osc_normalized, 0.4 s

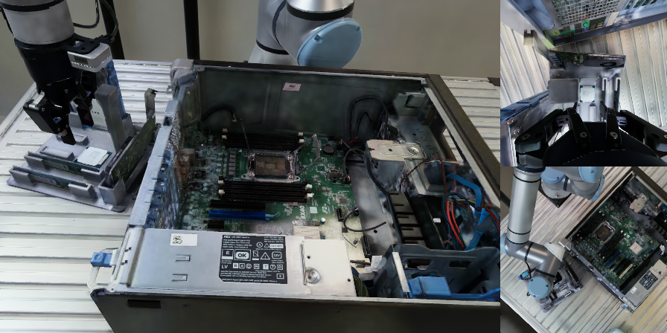R 284 -371 69, 0 0 -100, 96 -28 0, 51. Camera 762 -104 473, -70 5 -71, 2 100 6

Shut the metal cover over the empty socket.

[-0.002, -0.003, 0.169, 0.000, 0.000, 0.000, -0.16]
